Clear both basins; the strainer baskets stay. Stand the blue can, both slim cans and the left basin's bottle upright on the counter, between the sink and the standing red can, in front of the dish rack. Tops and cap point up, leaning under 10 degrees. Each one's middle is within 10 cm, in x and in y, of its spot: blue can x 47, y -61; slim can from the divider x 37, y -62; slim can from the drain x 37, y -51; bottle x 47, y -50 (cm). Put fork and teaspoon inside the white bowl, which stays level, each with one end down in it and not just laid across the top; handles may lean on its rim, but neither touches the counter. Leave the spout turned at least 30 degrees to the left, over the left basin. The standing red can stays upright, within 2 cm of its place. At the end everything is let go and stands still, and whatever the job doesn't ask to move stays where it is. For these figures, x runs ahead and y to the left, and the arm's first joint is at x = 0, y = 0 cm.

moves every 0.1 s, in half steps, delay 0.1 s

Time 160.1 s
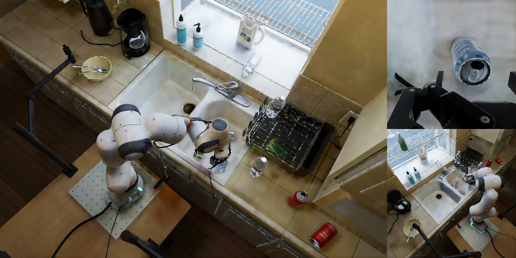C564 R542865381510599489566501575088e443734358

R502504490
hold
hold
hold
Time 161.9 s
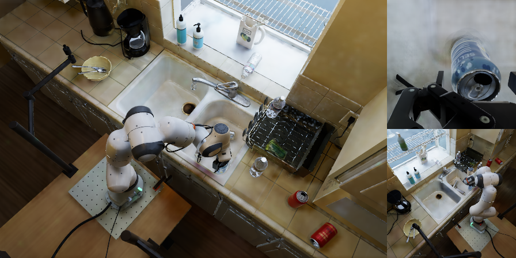C564 R545881377510598486557506582088e455739359

R502508498
hold
hold
hold
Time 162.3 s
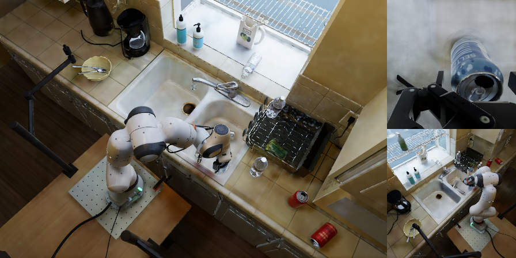C564 R546882377510598486557506582088e456740359

R500498498498498500460
R500498498498498500460
R500500500500500500460
R500500500500500500460
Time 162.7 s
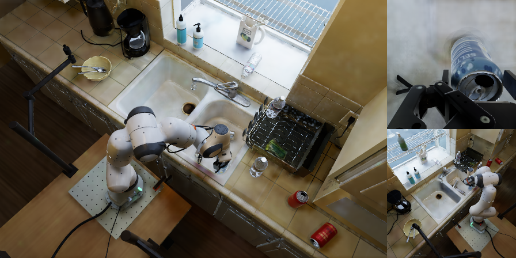C564 R546882377511598485556506582066e456740359

R500500500500500500460
R498500500500500500460
R498500500500500500460
R498500500500500500460
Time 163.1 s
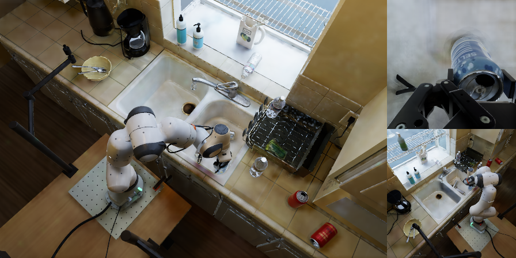C564 R546881377511598485556506582064e456740359

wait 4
R500484500
R498466502
R492426501502500502490
R486402500503500505490
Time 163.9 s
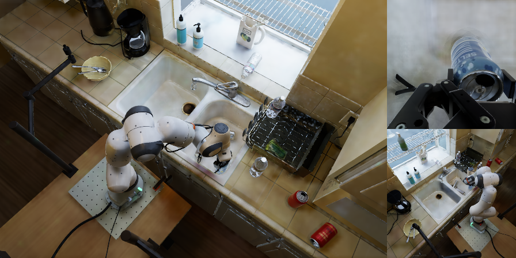C564 R546875377511598485556506582064e450737358

R481388491505500507490
R478392486505498507490
R479398482505498507490
R477396478505500507490
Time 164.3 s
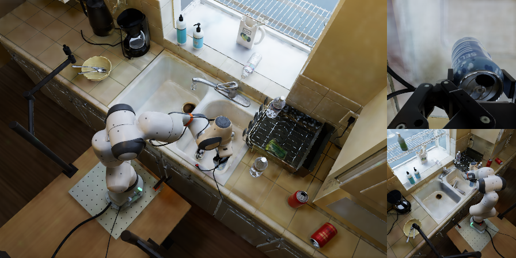C564 R542851374508599488556505583064e435732357

R474398473507500509490
R473398469507498509490
R472400465507498507490
R470402462507500507490
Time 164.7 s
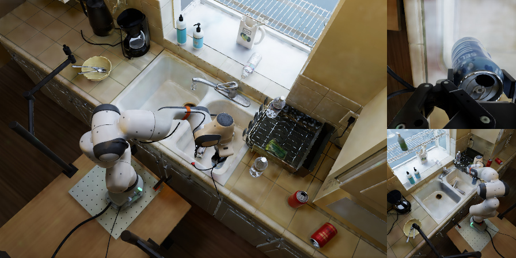C564 R537830368503600492555505583064e422729355

R469406458507500507490
R469406456507498509490
R467408454507498509490
R466408451507498507490
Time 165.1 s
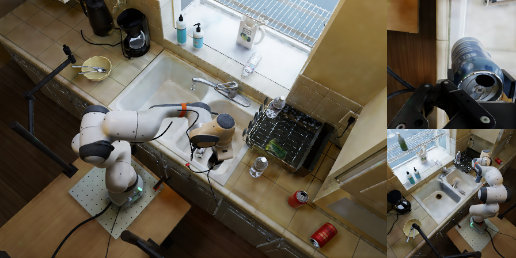C564 R530810358498600496555504583064e413729353

R466410450507498507490
R464410449507500507490
R464410447507500509490
R464412447507498509490
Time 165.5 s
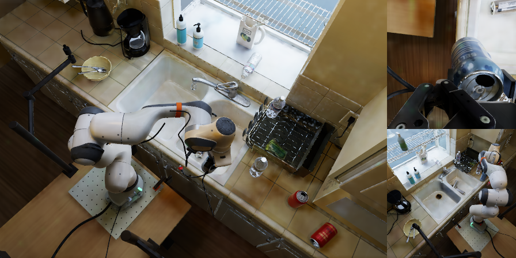C564 R523791347493600501555503583064e409729351

R463414445507498509490
R463416443507498507490
R479450466505498505490
R497486491
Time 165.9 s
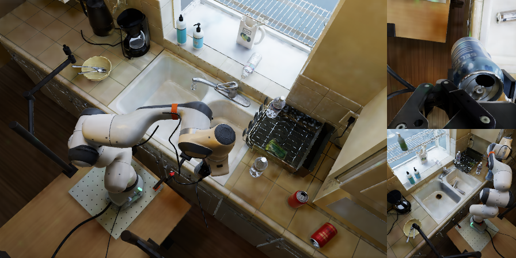C564 R515775335489599505554502584064e409729350

R507508509
R504504503
R498496500
hold
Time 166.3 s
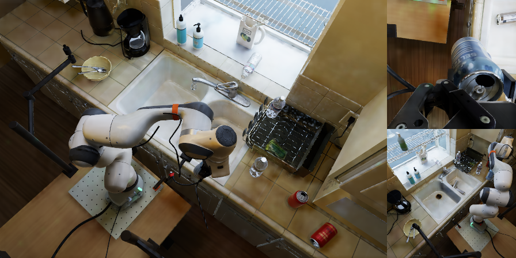C564 R516776336488599505554502584064e410729350

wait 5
R516502499498500498490e510500500
R560512494497500493490e539498499
R620530488494498487490e578498497
R671552485491496484490e614504497
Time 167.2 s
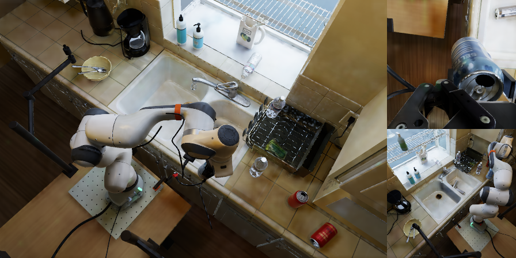C564 R528778335494600503554501584064e418730350

R699568486489494480490e636514497
R713578490488492478490e642528498
R712588492488490476490e642542500
R701598498488490476490e637554503
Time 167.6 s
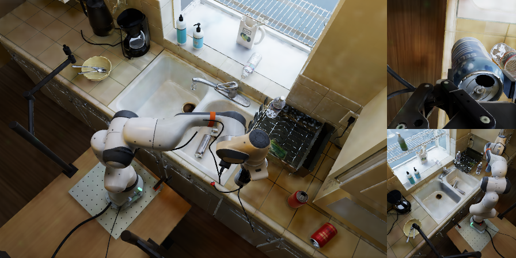C564 R571796333510599495548499587064e444735350

R680600505490490476490e621562507
R645588507491492480490e599560505
R607568504494494485490e573552502
R562538505495496491490e542532503
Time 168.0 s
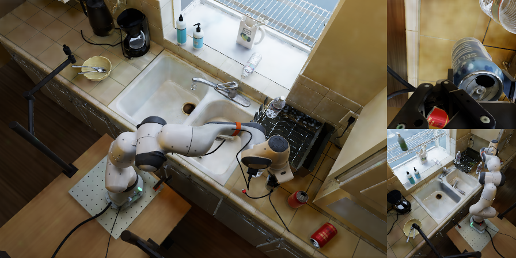C564 R602816334524597491543498590064e464745350

R522510504e514510502
R500494502
R496492501
R498500500
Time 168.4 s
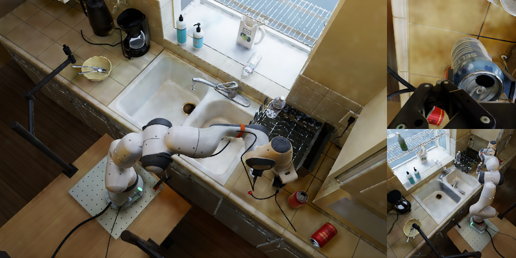C564 R605817335526596490542498591064e468748351

hold
hold
hold
R507512515501496504490
R515526531502494511490
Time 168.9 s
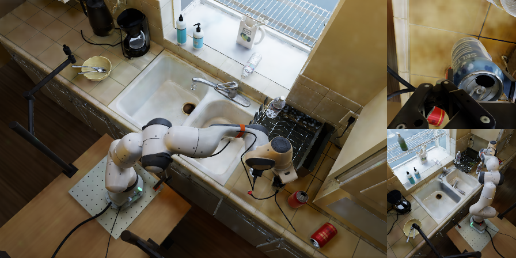C564 R605818335525596490541499591064e470750351

R518538536502494513490
R518538525502494511490
R509536516503496507490
R506534511503498507490
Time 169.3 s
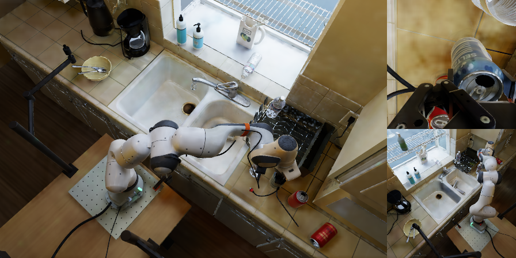C564 R608826341518598493538500593064e476755352

R503530509
R503522507
R502512502502498500490
R500510502
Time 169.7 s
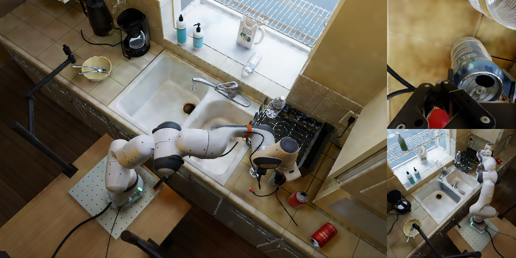C564 R608831342516599493537501593064e478758352

R502508502502498500524
R502504502500500500524
R502500502500500500524
R502498502500500500517
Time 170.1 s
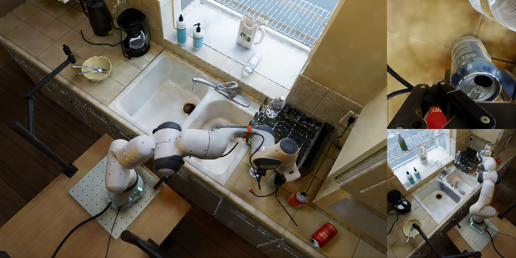C564 R608832342516599494537500593080e478758352

R500500502500500500509
hold
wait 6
R498478502500498498500
R496456501498496498500
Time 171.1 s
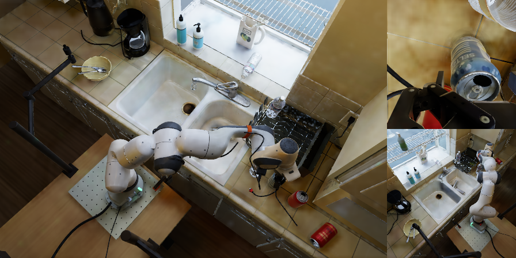C564 R608831342516599494536500593088e477756352

R483420507497490493500
R472404511495484491500
R458398517494480487500
R452404518493478485500
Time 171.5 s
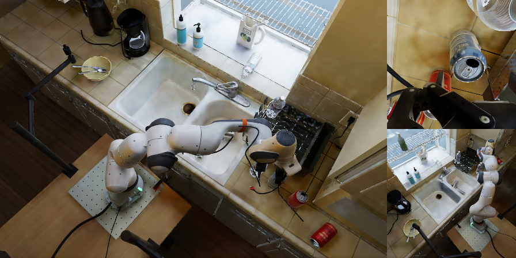C564 R604811344524597493526501596088e467748352

R448414521491476482500
R443414523491476482500
R437416526491476482500
R434420527491474482500
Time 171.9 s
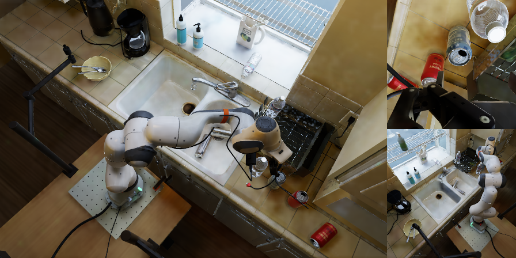C564 R593792349537592492509505599088e447736353

R432426529491474482500
R430426529491474482500
R426426530491474482500
R424428532493474483500
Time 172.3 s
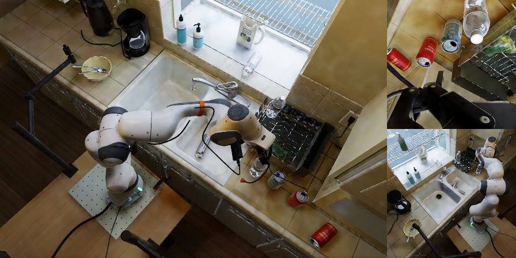C564 R578775356551586495490512599088e427730352

R456464519496486489500
R489494506
R514512498
R511502498
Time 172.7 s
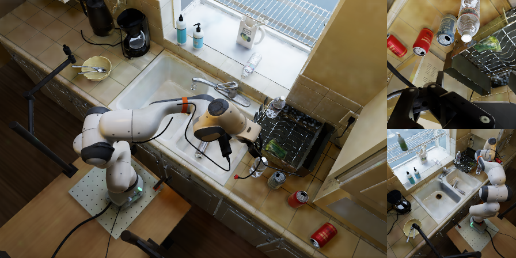C564 R573771359555583497485514598088e417729352

R498494498
R496496499
R500500498
hold
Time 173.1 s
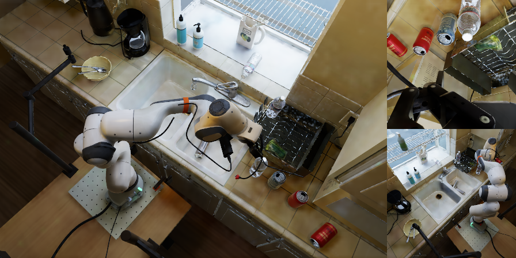C564 R573770358555583496485514598088e419729352

hold
R504534521497492506500e511500504
R508630574491474517500e538502513
R496752643485452530500e575506525
R498684603491468517500e555506520
R463710609492462521500e561512521
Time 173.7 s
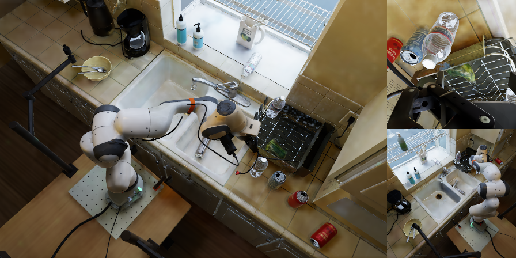C564 R572809381542591502460517590088e429730356

R390772633488436536500e571518524
R407738628497456528500e567518522
R398708600503460519500e572524516
R339684574497444530500e553522511
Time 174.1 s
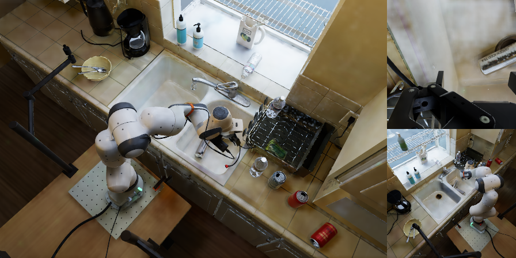C564 R554853400522597507427512568088e443734360

R353660588504464525500e548520514
R403610558508476512500e545520508
R435552511500476512500e520510499
R436546530502486511500e517508505
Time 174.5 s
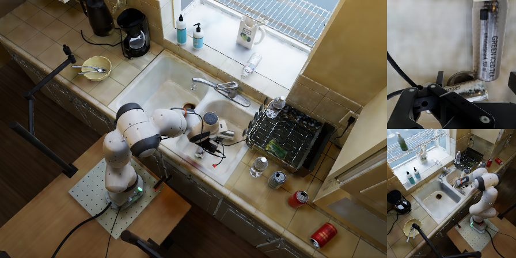C564 R524882415501599511411496546088e450737361

R494508511
R512492490
hold
R497500504
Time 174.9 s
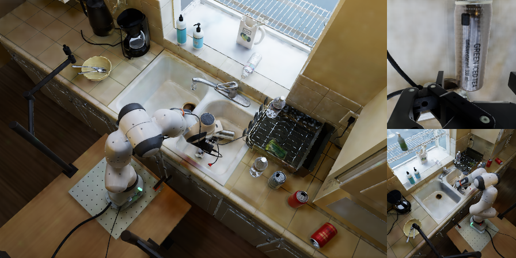C564 R523883416502599512411496545088e452738362

hold
hold
hold
hold
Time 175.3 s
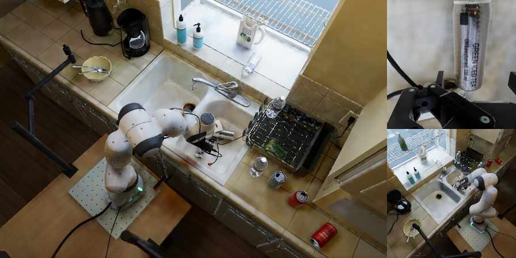C564 R523883416502599513411496546088e453739362

hold
R499520496504498501500
R496542489508496501500
R496556489512496502500
R499548496510496502500
R500528502506498501500
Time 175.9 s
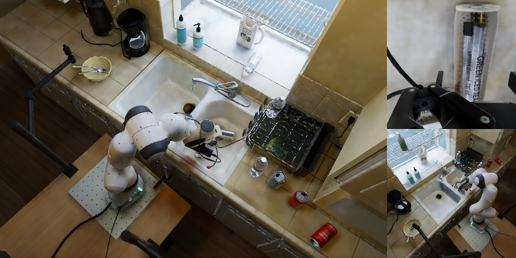C564 R522893414500598519410492543088e458742360

R499522504
R501522504502498500500
R502524502
R504518503502498500500
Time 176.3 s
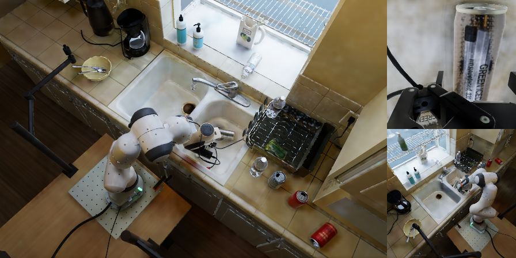C564 R521897415499598520410491542088e463744360

R502514500
R502514502
R502516502
R503516505502500500500
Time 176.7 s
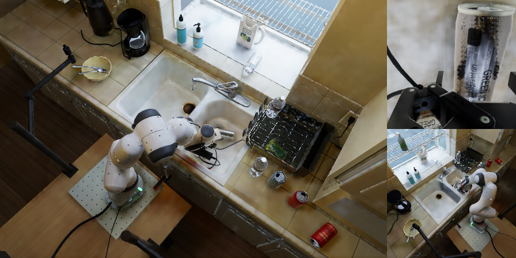C564 R521900415499598521409490541088e466746359

R502510502
R502504500
hold
hold
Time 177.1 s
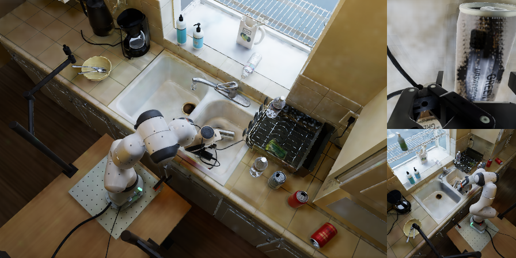C564 R521901415499598522409490541088e467747359

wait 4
R500500500500500500460
R500500500500500500460
R500500500500500500460
R500500500500500500460
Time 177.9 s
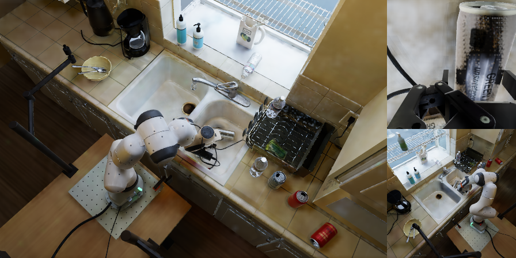C564 R521901415499598522409490541066e467747359

R500500500500500500460
R500502500500500500460
R500502500500500502460
R500502500500500502460
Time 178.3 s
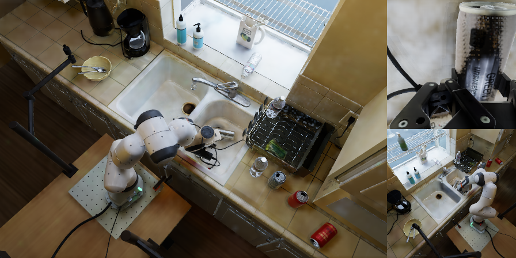C564 R522901415499598522409490541055e467747359

R500502500500500500460
hold
hold
hold
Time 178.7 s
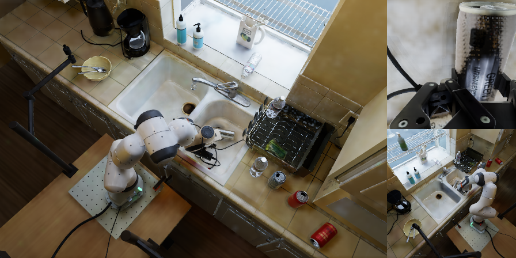C564 R522901415499598522409490541055e467747359

hold
R500484498500502502490
R501466496
R500426486499508506490
R499398480500516512490
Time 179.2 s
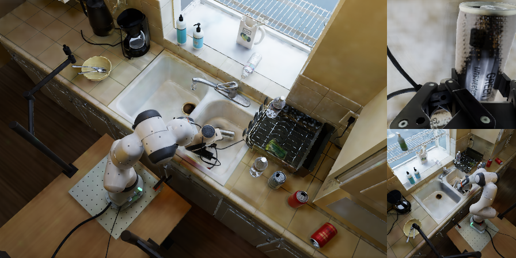C564 R522895415498598521411489544055e461743358

R501386472499522516490
R503388470501522518490
R506396466501526520490
R506396463500528522490
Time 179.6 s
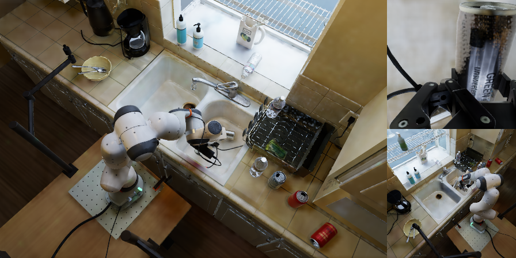C564 R523872408490597522423478560055e445735358

R509400459500528522490
R509402459501528520490
R509408457501530520490
R509412457500530522490
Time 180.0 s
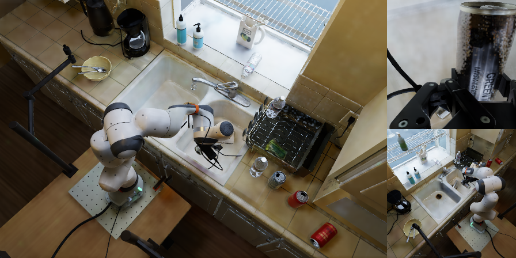C564 R525852398480595525442469575055e436732358

R510414455502528523490
R514416454502528523490
R512418453500530522490
R514420456501530520490
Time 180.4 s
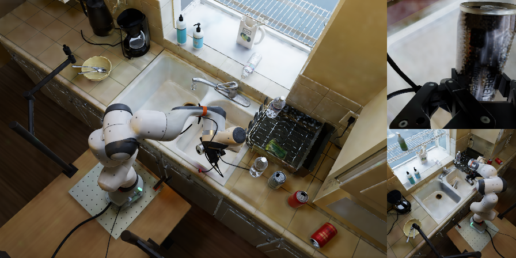C564 R528835388472591530467461586055e435731356

R514422452501528520490
R515422450500528522490
R517424450502528523490
R517426450500528522490
